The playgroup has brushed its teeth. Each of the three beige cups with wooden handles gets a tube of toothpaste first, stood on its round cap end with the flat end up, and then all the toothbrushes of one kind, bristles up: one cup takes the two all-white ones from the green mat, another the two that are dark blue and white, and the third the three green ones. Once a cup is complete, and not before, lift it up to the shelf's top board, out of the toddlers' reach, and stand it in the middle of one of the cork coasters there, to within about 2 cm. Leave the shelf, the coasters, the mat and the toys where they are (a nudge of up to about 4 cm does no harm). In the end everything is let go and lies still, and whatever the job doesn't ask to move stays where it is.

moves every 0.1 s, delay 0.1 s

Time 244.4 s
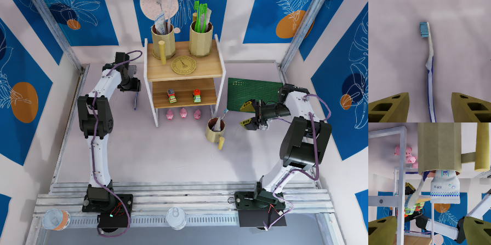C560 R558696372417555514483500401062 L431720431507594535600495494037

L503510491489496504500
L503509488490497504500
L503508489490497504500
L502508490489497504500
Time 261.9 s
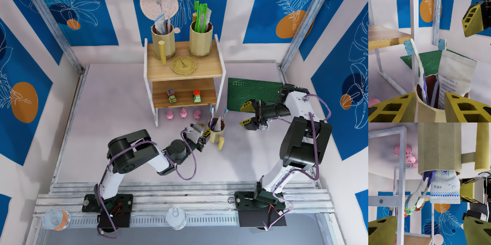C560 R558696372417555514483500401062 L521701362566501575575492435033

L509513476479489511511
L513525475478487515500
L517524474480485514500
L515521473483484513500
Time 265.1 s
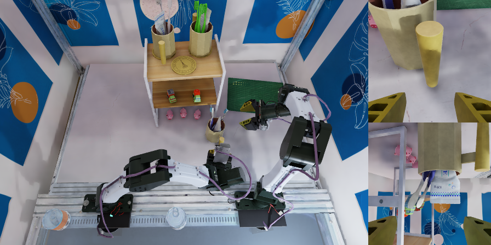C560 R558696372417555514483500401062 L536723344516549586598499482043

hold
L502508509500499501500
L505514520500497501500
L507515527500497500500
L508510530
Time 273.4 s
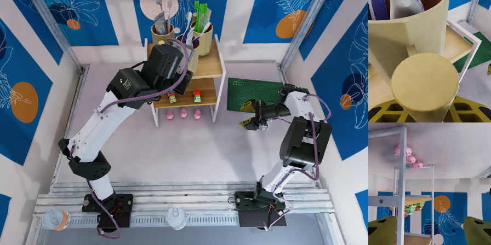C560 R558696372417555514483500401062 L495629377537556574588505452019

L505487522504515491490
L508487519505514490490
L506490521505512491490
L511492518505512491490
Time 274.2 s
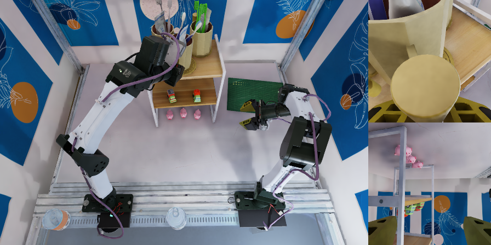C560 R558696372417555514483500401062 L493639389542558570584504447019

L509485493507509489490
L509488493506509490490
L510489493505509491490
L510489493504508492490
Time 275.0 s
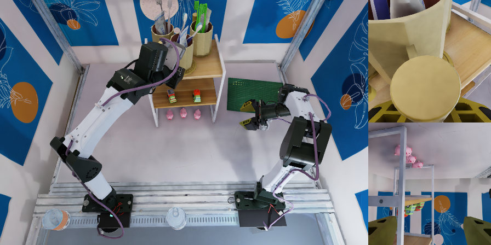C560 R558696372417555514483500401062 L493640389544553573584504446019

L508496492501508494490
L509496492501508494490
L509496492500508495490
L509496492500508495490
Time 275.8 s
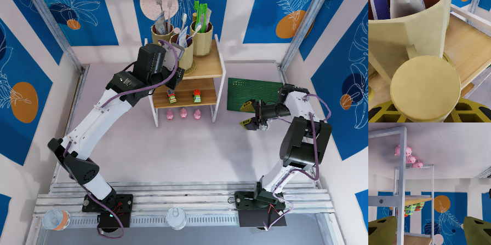C560 R558696372417555514483500401062 L493641389547551572583502444019

L508495493500505497490
L505495495500503498490
L502495497
L500495499
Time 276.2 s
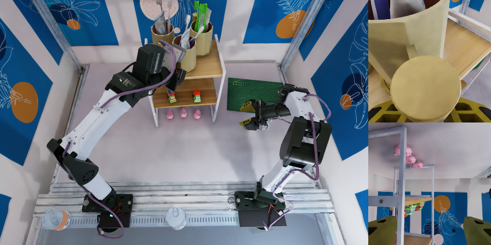C560 R558696372417555514483500401062 L495641387552550569580500440018

L499495500
L499496500
L498496500
L498496500
L498496501
L498496500
L498496500
L499496500
L498496501
L498496501
L499496500
L499496500
L499496500
L500500500
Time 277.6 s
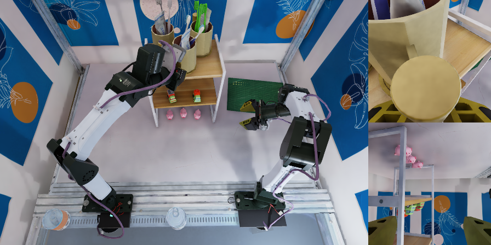C560 R558696372417555514483500401062 L495641387552551569580500440018

L500504501
L500504501501500499526
L500505501501500499526
L501506502501500499522
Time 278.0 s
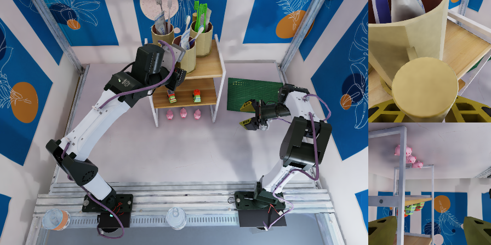C560 R558696372417555514483500401062 L494637386553547571580499440043

L502517503497500502500
L504527504495500504500
L504533505493500505500
L496527494494500505500
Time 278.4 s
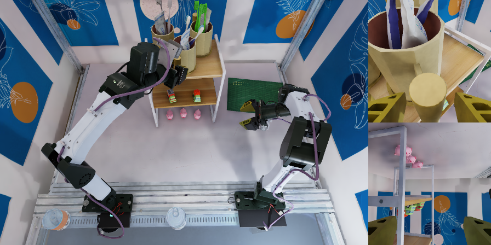C560 R558696372417555514483500401062 L494636386554545572580499440043

L487515483495500504500
L479501471497500502500
L472486463
L471483462
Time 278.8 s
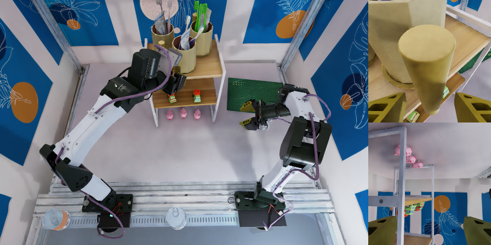C560 R558696372417555514483500401062 L490638381553548570580499440043

L480492473
L485504479496500503500
L488513483494500505500
L488515482494500505500
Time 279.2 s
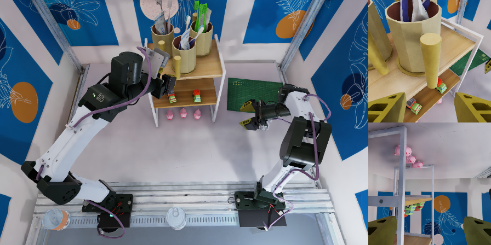C560 R558696372417555514483500401062 L484632374554544572580499440043

L487509481495500504500
L489505483496500503500
L491505486497499503500
L492506488496499503500
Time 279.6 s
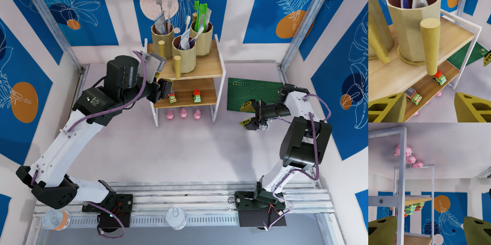C560 R558696372417555514483500401062 L482632370554546571580499440043

L492507488496499503500
L490507488496499503500
L489505488497499502500
L491505490497499502500
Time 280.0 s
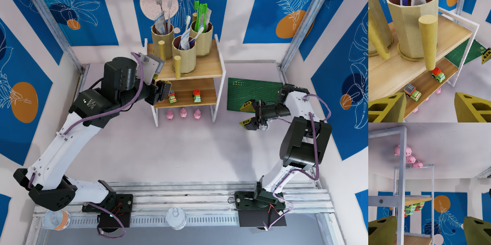C560 R558696372417555514483500401062 L480631368554546571580499440043

L493507492497499503500
L496509495496499503500
L496510496496499503500
L496509496496499503500
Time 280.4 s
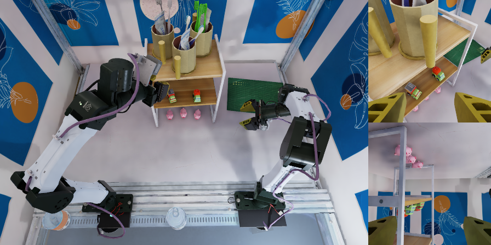C560 R558696372417555514483500401062 L480631367554546571580499440043

L497509497496499503500
L497507497497499502500
L498504498
L499502499
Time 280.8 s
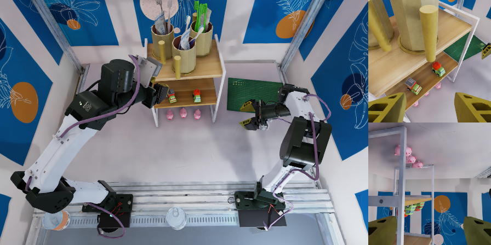C560 R558696372417555514483500401062 L479633366552549569580499440043

hold
hold
hold
hold
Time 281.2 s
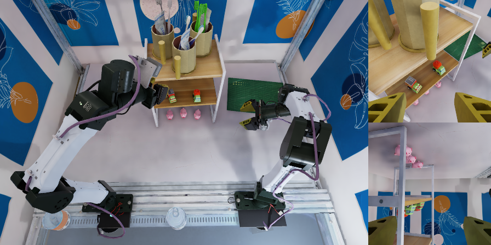C560 R558696372417555514483500401062 L479633366552550570580499440043

hold
hold
hold
hold
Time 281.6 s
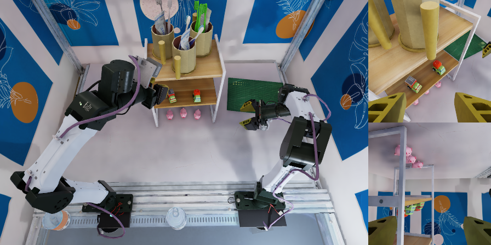C560 R558696372417555514483500401062 L479633366552550569580499440043

hold
hold
hold
hold
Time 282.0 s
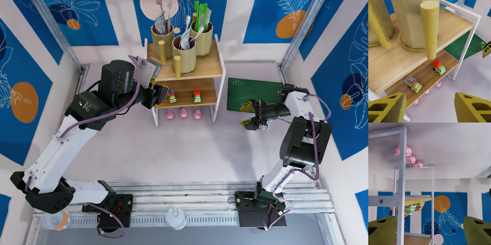C560 R558696372417555514483500401062 L479633366552550569580499440043

hold
hold
hold
hold
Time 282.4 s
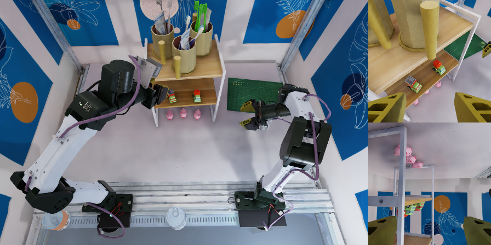C560 R558696372417555514483500401062 L479633366552550569580499440043

done
